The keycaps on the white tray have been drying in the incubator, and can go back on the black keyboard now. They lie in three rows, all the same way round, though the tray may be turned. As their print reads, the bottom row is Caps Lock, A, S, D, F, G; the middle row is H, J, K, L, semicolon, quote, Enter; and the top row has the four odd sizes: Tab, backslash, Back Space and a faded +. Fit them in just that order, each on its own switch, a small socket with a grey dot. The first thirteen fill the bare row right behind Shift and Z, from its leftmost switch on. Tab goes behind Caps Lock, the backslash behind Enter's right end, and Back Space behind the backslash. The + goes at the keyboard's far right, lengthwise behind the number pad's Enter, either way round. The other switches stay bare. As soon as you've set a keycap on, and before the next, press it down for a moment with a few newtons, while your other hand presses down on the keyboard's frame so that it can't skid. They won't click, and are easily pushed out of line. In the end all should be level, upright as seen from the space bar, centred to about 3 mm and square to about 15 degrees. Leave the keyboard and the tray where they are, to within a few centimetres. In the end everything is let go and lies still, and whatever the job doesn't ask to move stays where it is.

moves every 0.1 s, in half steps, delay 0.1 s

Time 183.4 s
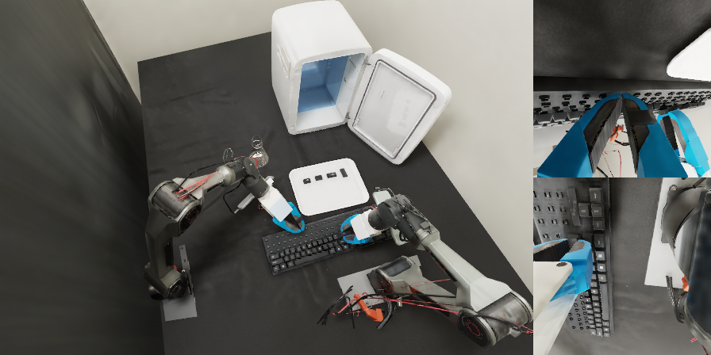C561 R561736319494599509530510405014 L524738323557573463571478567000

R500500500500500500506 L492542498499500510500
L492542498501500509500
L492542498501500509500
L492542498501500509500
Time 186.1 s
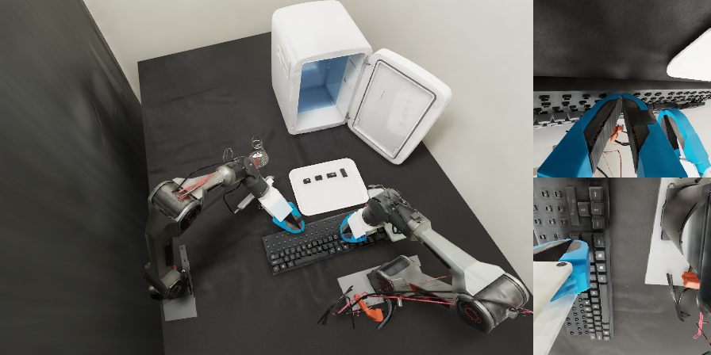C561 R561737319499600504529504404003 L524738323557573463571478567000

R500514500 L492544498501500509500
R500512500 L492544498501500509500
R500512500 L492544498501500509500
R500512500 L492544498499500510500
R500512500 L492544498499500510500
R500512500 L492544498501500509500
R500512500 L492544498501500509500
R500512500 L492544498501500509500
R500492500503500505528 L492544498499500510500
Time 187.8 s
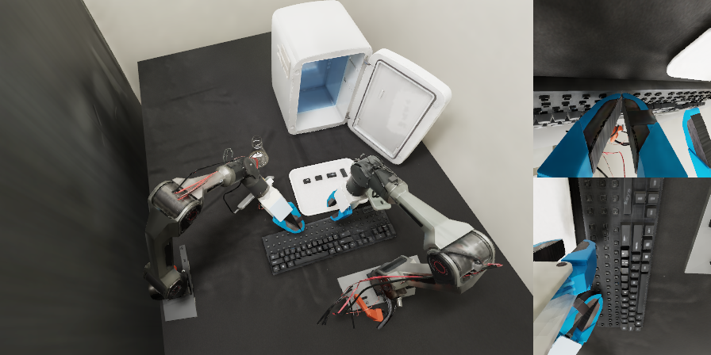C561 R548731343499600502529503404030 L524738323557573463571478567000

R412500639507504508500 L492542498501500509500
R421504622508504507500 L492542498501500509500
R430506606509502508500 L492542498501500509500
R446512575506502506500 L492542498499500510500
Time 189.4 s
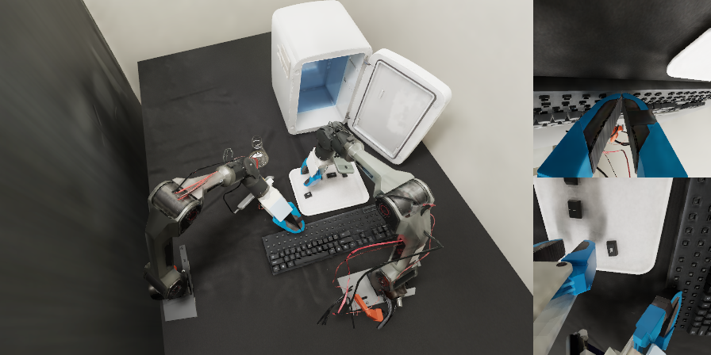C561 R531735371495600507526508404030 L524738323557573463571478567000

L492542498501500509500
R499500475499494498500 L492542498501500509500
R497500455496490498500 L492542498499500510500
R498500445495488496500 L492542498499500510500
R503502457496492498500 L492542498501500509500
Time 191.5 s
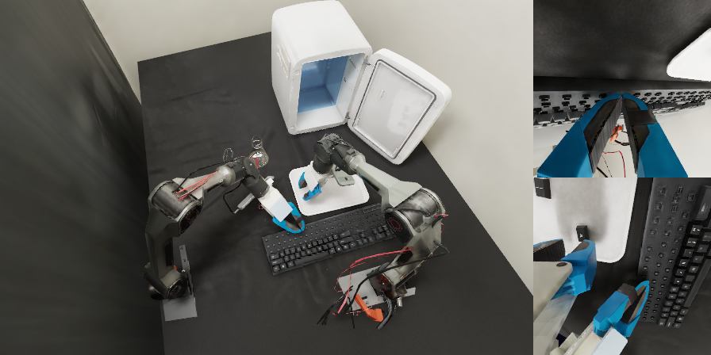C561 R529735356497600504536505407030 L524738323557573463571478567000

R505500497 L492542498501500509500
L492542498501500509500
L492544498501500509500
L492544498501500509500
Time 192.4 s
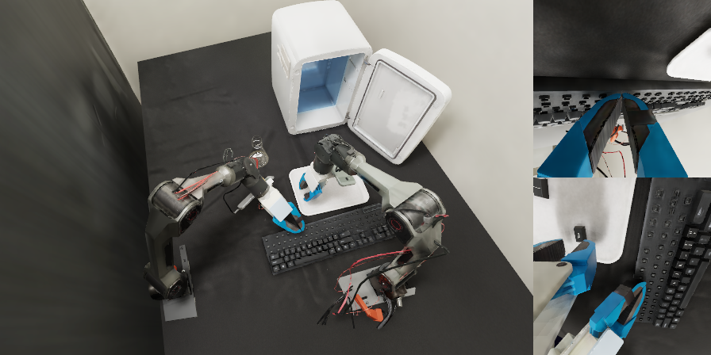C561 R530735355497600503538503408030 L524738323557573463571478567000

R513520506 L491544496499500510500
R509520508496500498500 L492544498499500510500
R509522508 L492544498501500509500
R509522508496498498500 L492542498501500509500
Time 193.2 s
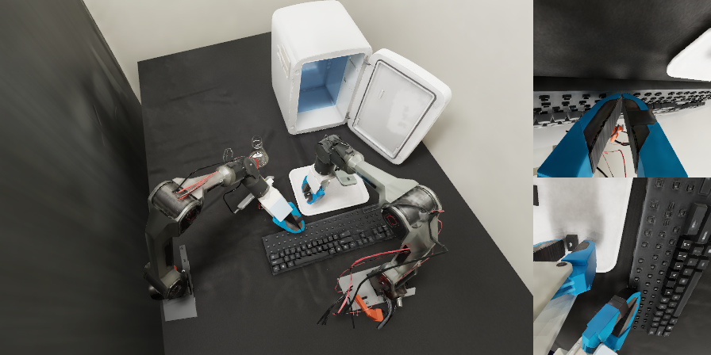C561 R532739355500600499540499408030 L524738323557573463571478567000

R501506509 L492544498501500509500
R501506509 L492544498501500509500
R501504509 L492544498499500510500
R500502507 L492544498499500510500
R498500504 L492542498501500509500
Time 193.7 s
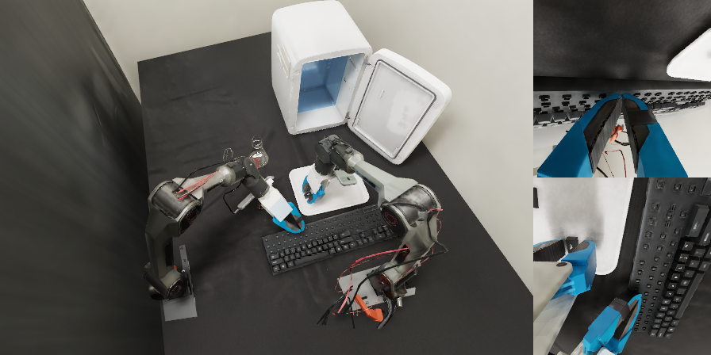C561 R533740356500600499539499408030 L524738323557573463571478567000

L492544498501500509500
L492544498501500509500
L492544498501500509500
R496498505 L492544498499500510500
R493498508 L492544498499500510500
R494498506 L492542498501500509500
R497498502 L492542498501500509500
L492544498501500509500
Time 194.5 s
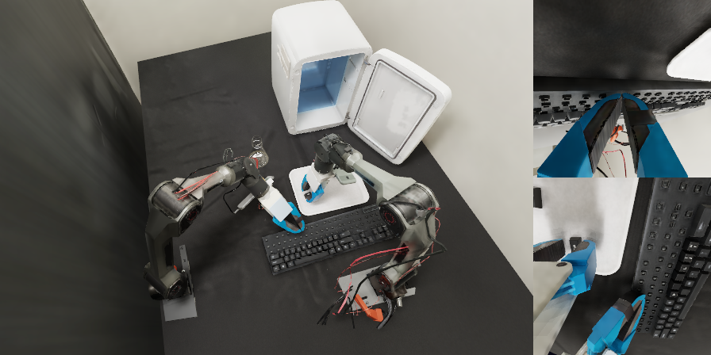C561 R532740357500600499539500408030 L524738323557573463571478567000

L492544498501500509500
L492544498501500509500
L491544496499500510500
L492544498499500510500
L492544498501500509500
L491544496501500509500
R501500497 L492544498501500509500
R503500494 L492544498499500510500
R503500494 L492544498499500510500
R501500495 L492544498501500509500
R503500494 L492544498501500509500
R503500494 L492544498501500509500
R503500494 L492544498501500509500
R503500494 L492544498499500510500
R503500494 L492544498499500510500
R501500495 L492544498501500509500
L492542498501500509500
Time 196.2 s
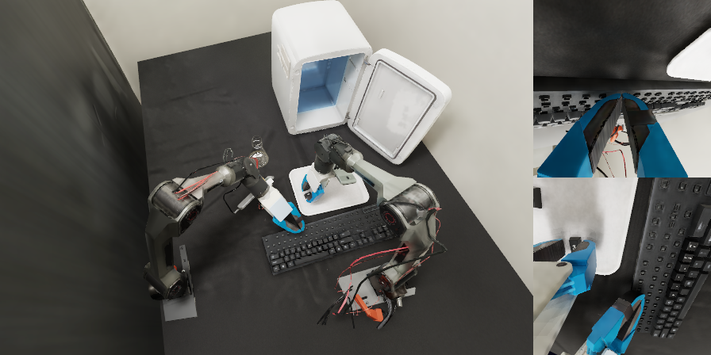C561 R532740357500600499539499408030 L524738323557573463571478567000

L492542498501500509500
L492544498499500510500
L492544498499500510500
R500500500500500500479 L492542498501500509500
R500500500500500500479 L492542498501500509500
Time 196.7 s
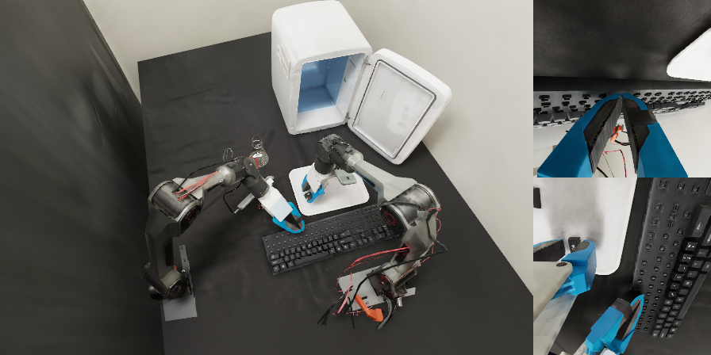C561 R532740356500600499539499408020 L524738323557573463571478567000

R500500500500500500490 L492544498501500509500
L492544498501500509500
L491544496499500510500
L492544498499500510500
R500500500500500500505 L492542498501500509500
L491542496501500509500
R500478500504500502500 L491544496501500509500
R500456500507500505500 L492544498499500510500
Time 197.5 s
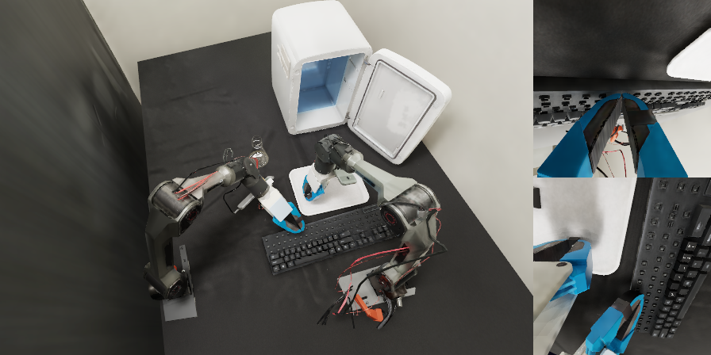C561 R532740357500600500539500408014 L524738323557573463571478567000

R510450473507502505500 L492544498499500510500
R522456446505502504500 L492542498501500509500
R539478401498504501500 L492542498501500509500
R551492369495506499500 L492544498501500509500
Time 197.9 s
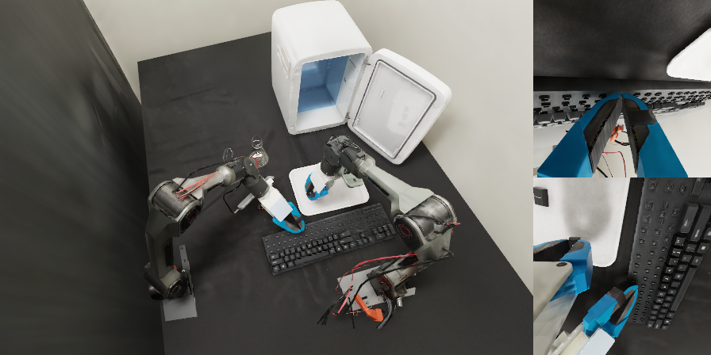C561 R535731350496600505539506408014 L524738323557573463571478567000

R549500349496506500500 L492544498501500509500
R543502343499506503500 L492544498501500509500
R507502348500508507500 L492544498499500510500
R474502351500508507500 L492544498499500510500
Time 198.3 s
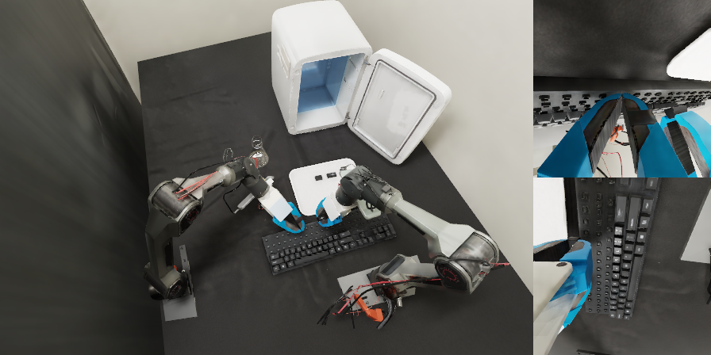C561 R541731324495600504537506407014 L524738323557573463571478567000

R429500377496510505500 L492544498501500509500
R398500400493512500500 L492542498501500509500
R368498445496512498500 L492542498501500509500
R347498480499510498500 L492544498499500510500
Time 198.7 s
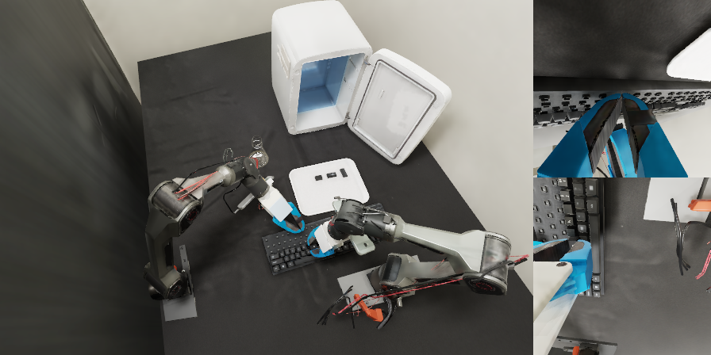C561 R527731303494600500534502406014 L524738323557573463571478567000

R355498505500508500500 L491544496499500510500
R369500518502506503500 L492542498501500509500
R405504520504504502500 L492542498501500509500
R433508516 L492542498501500509500
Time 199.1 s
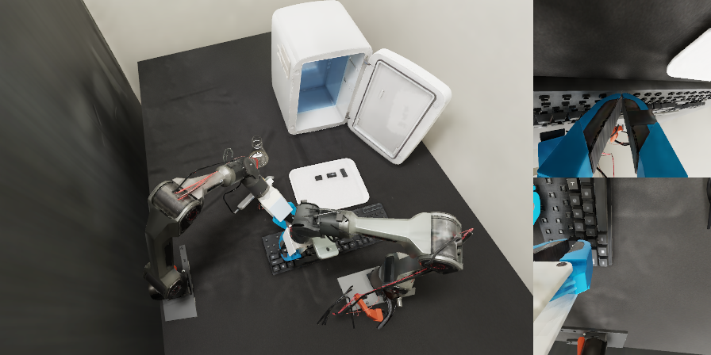C561 R506732304495600500530501405014 L524738323557573463571478567000

R460506511 L492544498501500509500
R478502510 L492542498501500509500
R485500511 L492542498499500510500
R487498510 L492544498499500510500
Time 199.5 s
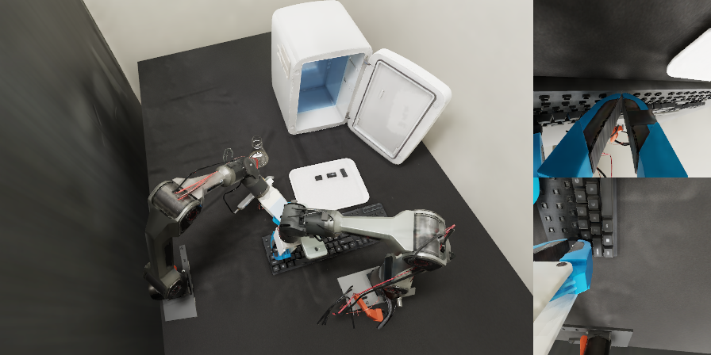C561 R503733304495600500530501405014 L524738323557573463571478567000

R487498510 L492542498501500509500
R487498510 L492542498501500509500
R489498509 L492542498501500509500
R494498506 L492542498501500509500
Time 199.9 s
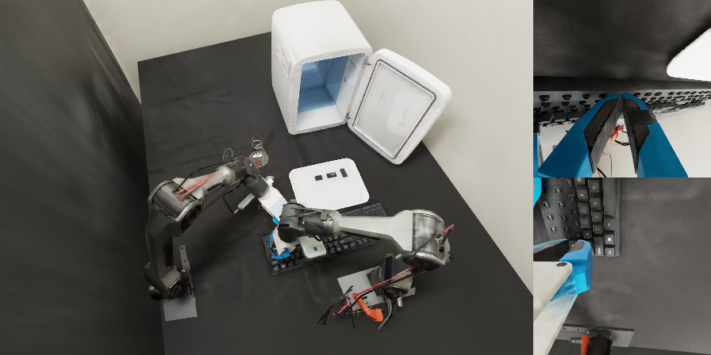C561 R502733305495600501530502405014 L524738323557573463571478567000

R497500502 L492542498501500509500
L492544498501500509500
L492544498499500510500
L492542498501500509500
L492542498501500509500
R497504499 L492544498501500509500
R494510497 L492544498499500510500
R491514496 L492544498499500510500
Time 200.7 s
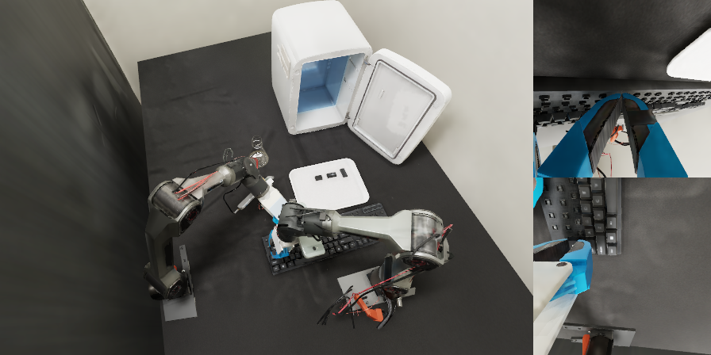C561 R501734305495600501530503405014 L524738323557573463571478567000

R494510497 L492542498501500509500
R496510498 L492542498501500509500
R499512498 L492544498501500509500
R499510498 L492544498501500509500
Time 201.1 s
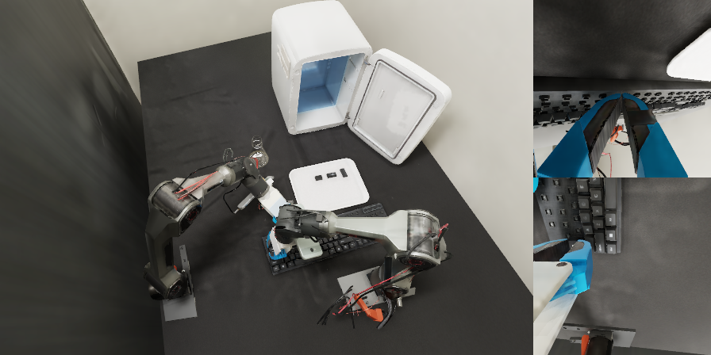C561 R500735305494600501530503405014 L524738323557573463571478567000

R502508499 L492542498501500509500
R506508499 L491544496499500510500
R506506499 L492542498501500509500
R506506499 L492542498501500509500
R508506498 L492544498501500509500
R508504498 L492544498499500510500
R506504499 L492544498499500510500
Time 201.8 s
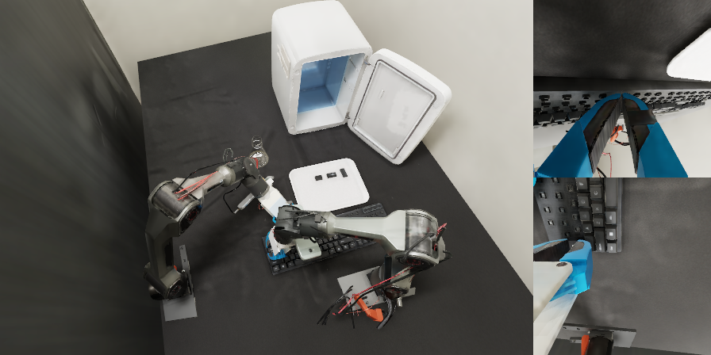C561 R500736305494600501530503405014 L524738323557573463571478567000

L492542498501500509500
L492542498501500509500
L492542498501500509500
L492544498501500509500
R500500500499500498514 L492544498501500509500
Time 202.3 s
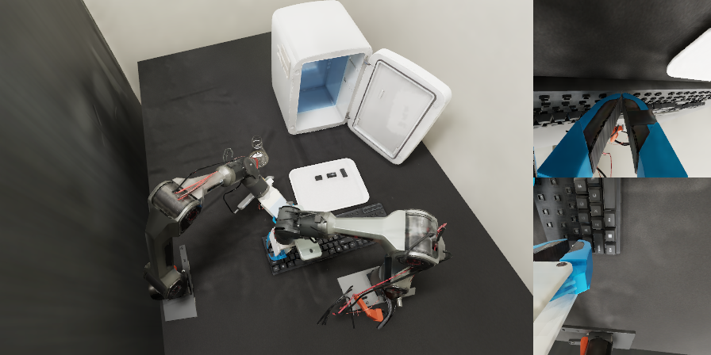C561 R500736305495600501530503405014 L524738323557573463571478567000

R500500500499500498506 L492542498499500510500
L491542496499500510500
L492542498501500509500
L492544498501500509500
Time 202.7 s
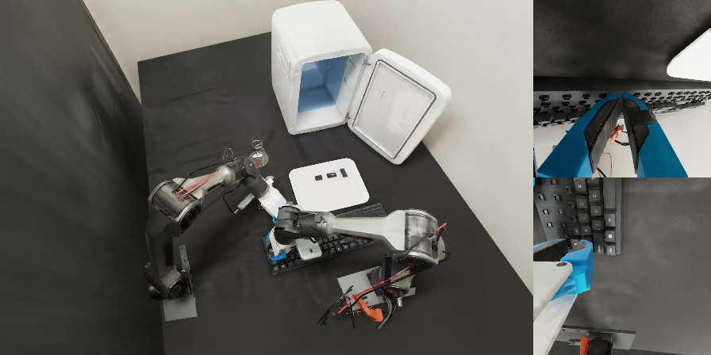C561 R500736305495600501530503405020 L524738323557573463571478567000

L492544498501500509500
L492542498501500509500
R499494498499500498500 L492544498499500510500
R499490498497500495500 L492544498501500509500
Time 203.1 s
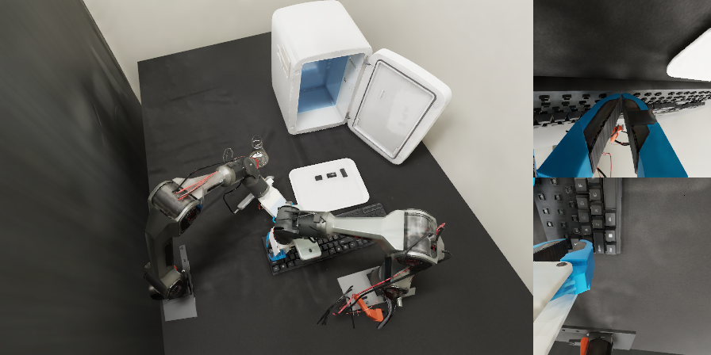C561 R500736305495600501530503405020 L524738323557573463571478567000

R499492498 L492542498501500509500
R501494497 L492544498501500509500
R503496498 L492542498501500509500
R503498498 L492544498499500510500
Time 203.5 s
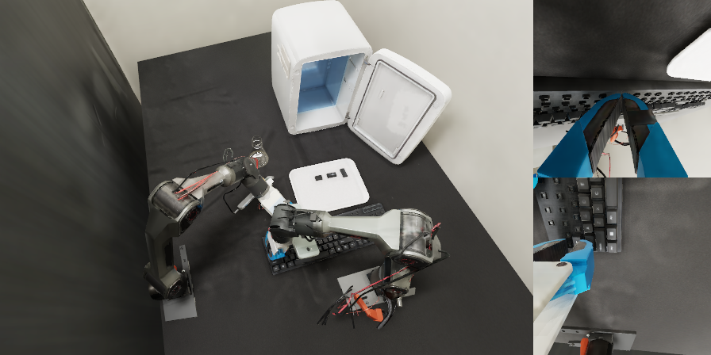C561 R499735305497600501530502405020 L524738323557573463571478567000

L492544498499500510500
L492542498501500509500
L492542498501500509500
L492542498501500509500
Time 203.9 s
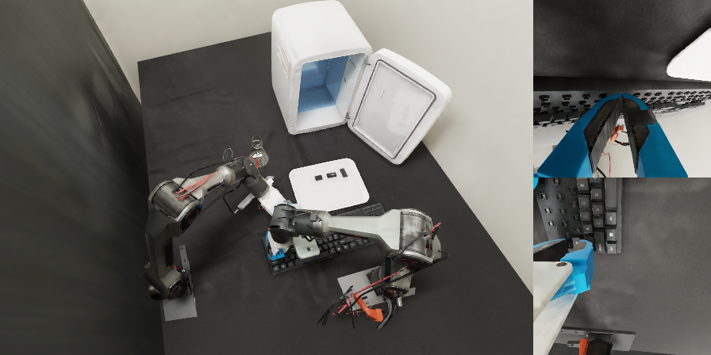C561 R500735305498600501531501405020 L524738323557573463571478567000

L492544498501500509500
L492544498501500509500
L492542498501500509500
R497498502506500499486 L492544498499500510500
R495500503514500496486 L492542498501500509500
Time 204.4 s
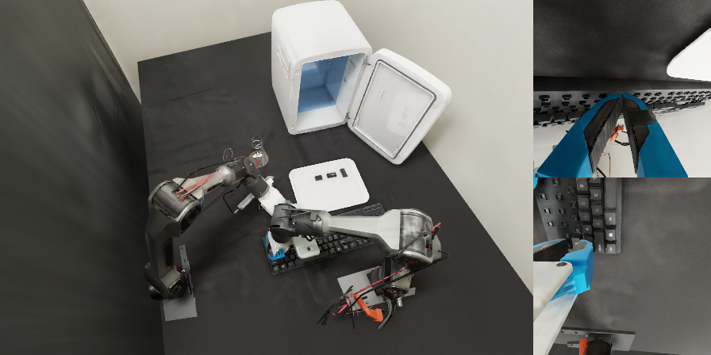C561 R500735305498600500530501405011 L524738323557573463571478567000

R495506503512502497500 L492542498501500509500
R498514504510502497500 L492544498501500509500
R499516505 L492542498501500509500
R499518505 L492542498499500510500
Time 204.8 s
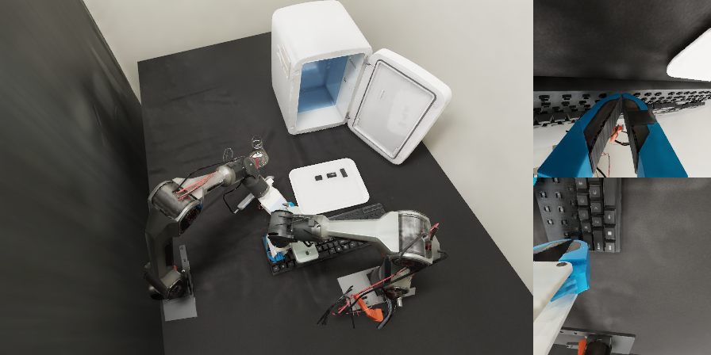C561 R499736305499600504530505405003 L524738323557573463571478567000

R500520504 L492542498499500510500
R500516504 L492542498501500509500
R502514503 L492542498501500509500
R502512503 L491542496501500509500
